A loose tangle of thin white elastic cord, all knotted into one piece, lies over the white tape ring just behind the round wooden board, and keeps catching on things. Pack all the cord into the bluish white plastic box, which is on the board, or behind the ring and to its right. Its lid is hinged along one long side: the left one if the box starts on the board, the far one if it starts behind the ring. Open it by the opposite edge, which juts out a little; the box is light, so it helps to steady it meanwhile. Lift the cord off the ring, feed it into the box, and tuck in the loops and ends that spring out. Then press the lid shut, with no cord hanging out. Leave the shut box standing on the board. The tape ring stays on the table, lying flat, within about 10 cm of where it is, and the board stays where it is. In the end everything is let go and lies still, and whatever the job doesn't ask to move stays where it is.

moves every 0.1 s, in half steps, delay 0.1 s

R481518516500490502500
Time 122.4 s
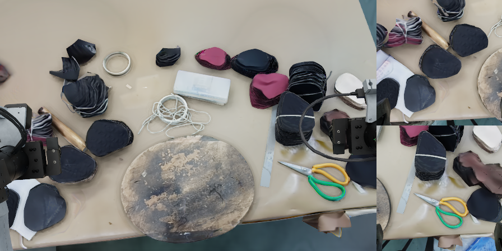C566 R587676328497588548600498508099 L424673315495587550600500509098

R464534534500478502500
R449548547501470504500
R456536534499474504500
R452536533499472506500
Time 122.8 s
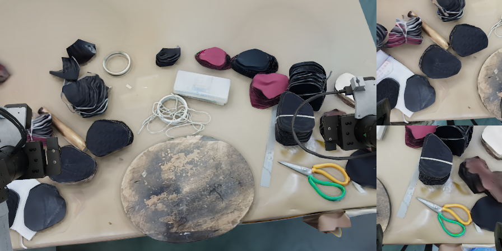C566 R582682334492588547598499517099 L424673315495587550600500509098

R446534542503468505500
R438542548502464507500
R434548547500462506500
R434548549502462507500
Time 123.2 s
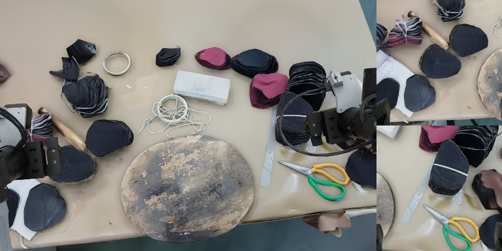C566 R576689341484587546595500531099 L424673315495587550600500509098

R437542544502464507500
R437544544502464507500
R434544547504462507500
R435542543502462507500
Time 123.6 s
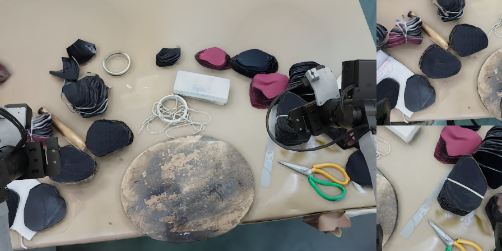C566 R567696350475586545589501546099 L424673315495587550600500509098

R434534547504462507500
R432522555511460507500
R433508559515462508500
R433506561515462508500
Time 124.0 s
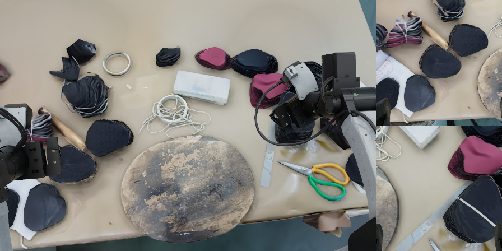C566 R559704358467586539579503561099 L424673315495587550600500509098

R430508563514460510500
R432514557512462509500
R430520554512460509500
R429518558512460509500
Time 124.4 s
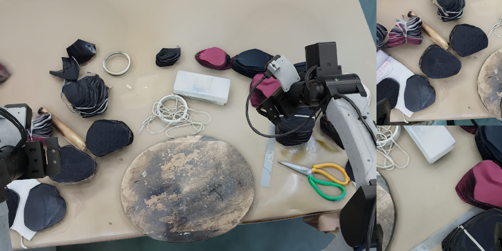C566 R552710366458584535568504573099 L424673315495587550600500509098

R432514557512462509500
R430520556512460509500
R428522556512458509500
R432520549510462509500
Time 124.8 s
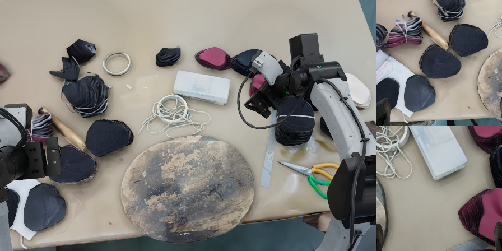C566 R544717375451582529555503584099 L424673315495587550600500509098

R432524547508462508500
R436524548508462508500
R440524549510464509500
R453514531508472508500
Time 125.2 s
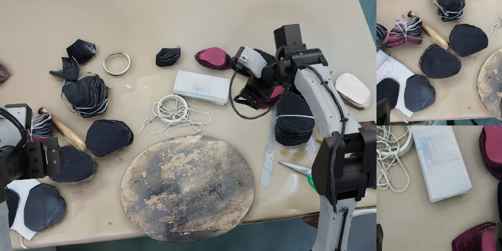C566 R536724383446581521541503591099 L424673315495587550600500509098

R457508524508476508500
R459500524508478508500
R459502524508480508500
R462508521504482507500
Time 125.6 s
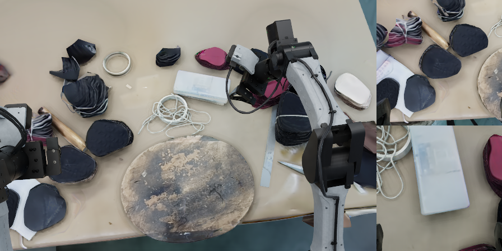C566 R533727387443580518533502594099 L424673315495587550600500509098

R465508516504484507500
R467504514504484507500
R468500512504486507500
R467500514504486507500
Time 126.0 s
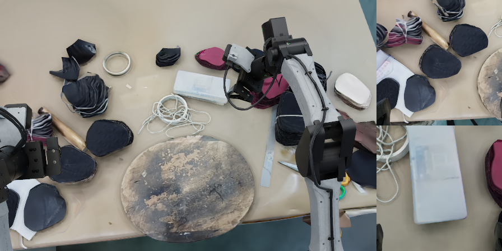C566 R531729390442580515528502596099 L424673315495587550600500509098

R466504512504486507500
R469502509504488507500
R472500503502490507500
R477494500502492507500
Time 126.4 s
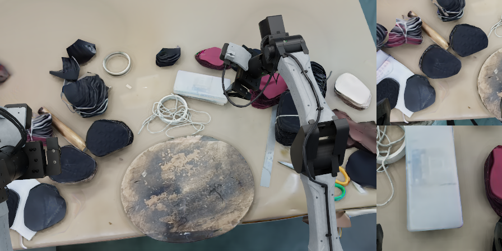C566 R530731391442580514525502597099 L424673315495587550600500509098

R477492500504492507500
R478494498502494507500
R478494498502494507500
R482496499503496505500
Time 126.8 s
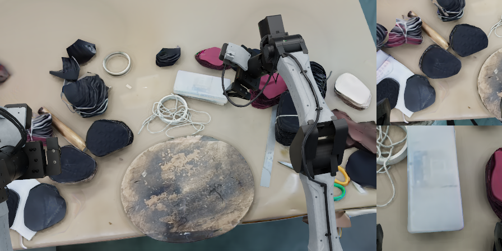C566 R529730391440579513523502597099 L424673315495587550600500509098

R487496503
R495498503
hold
hold
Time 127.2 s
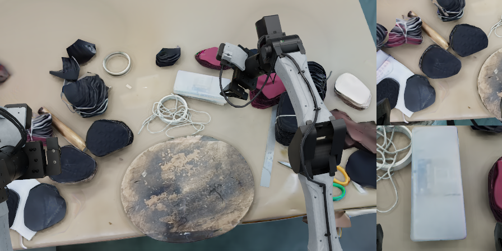C566 R527729391439578513522501598099 L424673315495587550600500509098

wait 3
R490530499496498499500
R476556498495498497500
R469572494493498496500
R466572489491498496500
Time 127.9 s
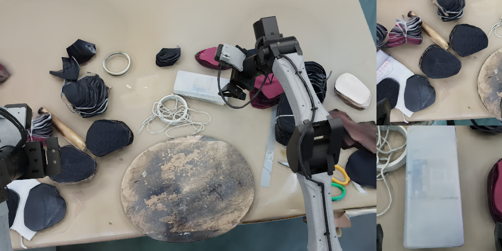C566 R524734393438578513520499598099 L424673315495587550600500509098

R473568485489498495500
R482564489491500496500
R492550492491502496500
R494542492493504496500
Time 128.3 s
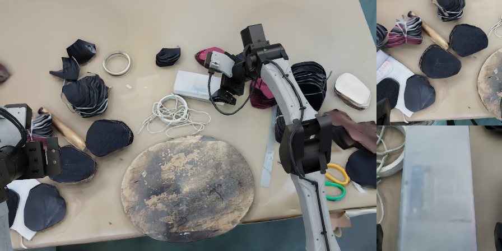C566 R519742392438578511517500598099 L424673315495587550600500509098

R493538494495504497500
R492536492493504496500
R497530489491504496500
R496532491493504496500
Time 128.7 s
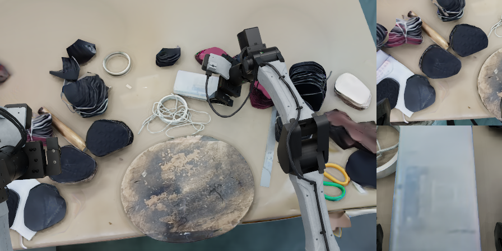C566 R517744393438577511517500598099 L424673315495587550600500509098

R497532495495504497500
R496534493493504496500
R496538491493502496500
R498536491493502496500
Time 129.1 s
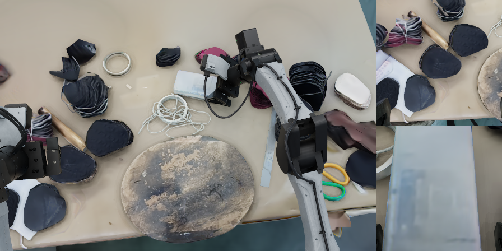C566 R516746394437577513517498598099 L424673315495587550600500509098

R501528490493504496500
R502520490493504496500
R503518488493504496500
R503516488493504496500
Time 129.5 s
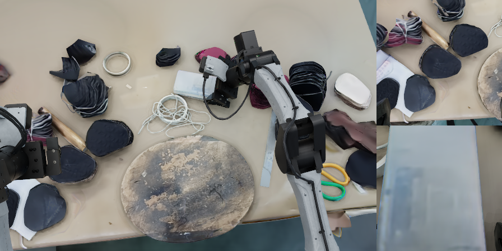C566 R516748394437577513517498598099 L424673315495587550600500509098

R503516488493502496500
R502508492495502497500
R503504495
R503504497
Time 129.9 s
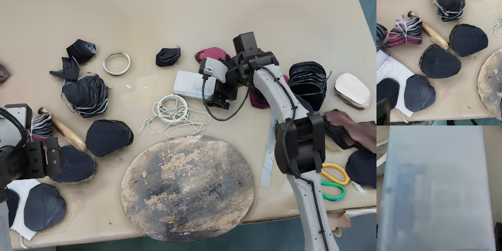C566 R516749393438577511518500598099 L424673315495587550600500509098

R503504497
R503502497
hold
hold
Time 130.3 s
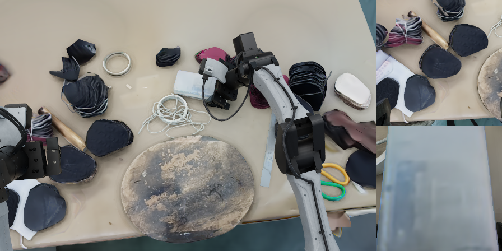C566 R516750392438578511519501598099 L424673315495587550600500509098

hold
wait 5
R500498502500500500464
R500498502500500500464
R499496504502500500483
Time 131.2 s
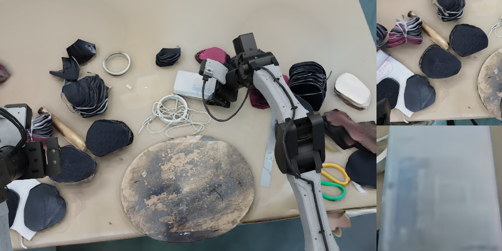C566 R516750392439578510519502598072 L424673315495587550600500509098

R499496504502500500491
R499496504502500500491
R499496504502500500491
R493448502506498501490
R489400501510494502490
R485374496513492505490
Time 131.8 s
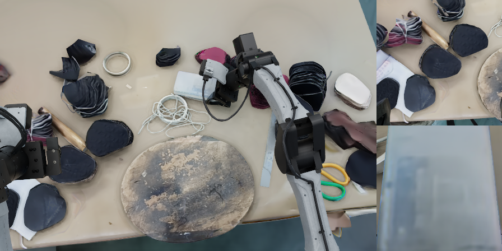C566 R517747390440580507519505598072 L424673315495587550600500509098

R478364496518490509490
R481400460509480506490
R480412441506470508490
R476422426510462509490
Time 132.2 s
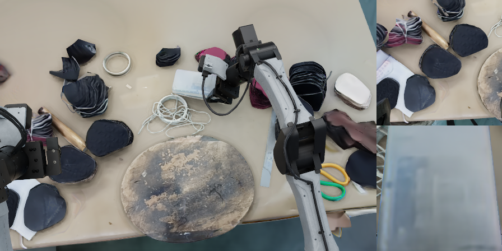C566 R516738385441581502513507599072 L424673315495587550600500509098

R472434416512456511490
R474442433514462512490
R474448433513460514490
R476454424511458513490
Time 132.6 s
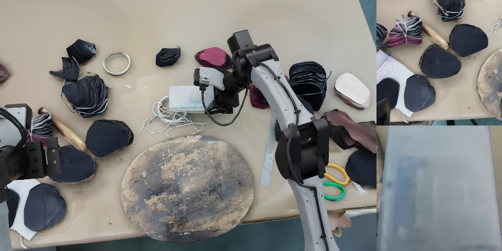C566 R513736374441580491494506600072 L424673315495587550600500509098

R480454435509464513490
R477450430511462513490
R474452423511460515490
R480452435511466515490
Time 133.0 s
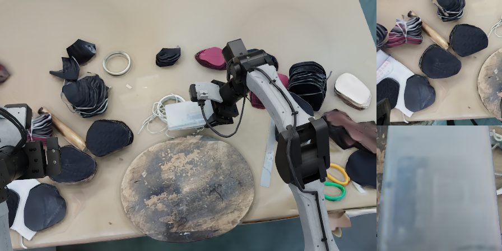C566 R511737362443580480476507597072 L424673315495587550600500509098

R477452430509464515490
R479456422509462515490
R480458433509466513490
R479460429509464513490
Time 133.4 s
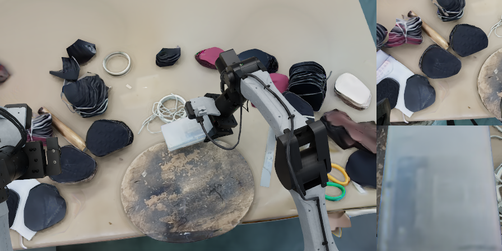C566 R508736351446579470459506591072 L424673315495587550600500509098

R483464421510460511490
R488464433508466510490
R484466432508464510490
R486468426508462510490
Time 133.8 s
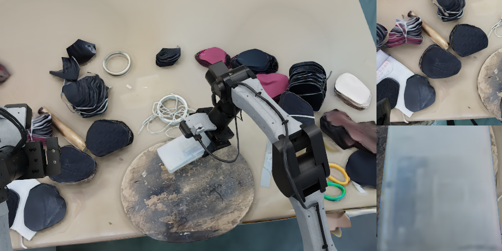C566 R506736340451578461443506582072 L424673315495587550600500509098

R490470435508468510490
R487472431508464510490
R488476425508460508490
R488492425508462508490
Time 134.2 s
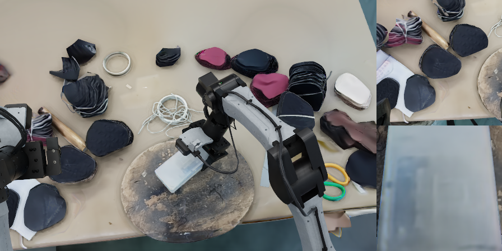C566 R503736328459578452429505570072 L424673315495587550600500509098

R486502432510470509490
R492498459510480511490
R497502479506490508490
R499504489506496508490
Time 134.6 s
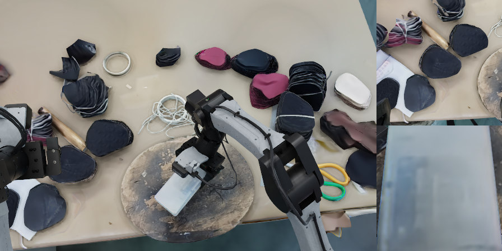C566 R502740319465577447420505560072 L424673315495587550600500509098

R499506489505498505490
R500504485
R497500489
R497498489
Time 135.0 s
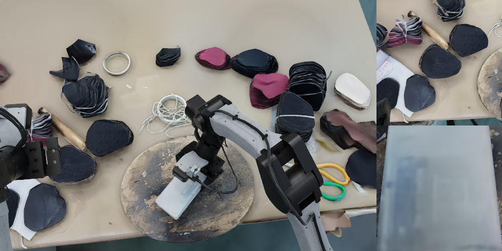C566 R502745318465578448420504560072 L424673315495587550600500509098

R498496493
R499498496
R499500498
R499500498
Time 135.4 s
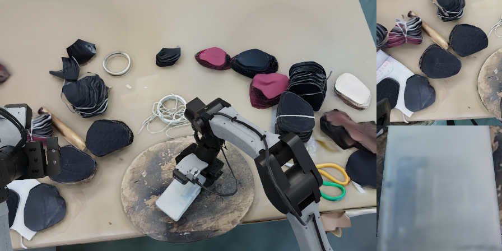C566 R502746318464578448420502559072 L424673315495587550600500509098

R499498496
R499496496
R500494494
R499496496
R501494494
R499494496
R500496494
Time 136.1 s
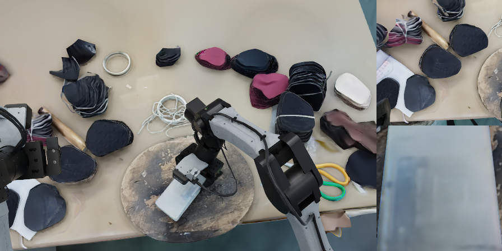C566 R502747318464578449420502560072 L424673315495587550600500509098

R501496496
R501496496
R499496498
R499496498
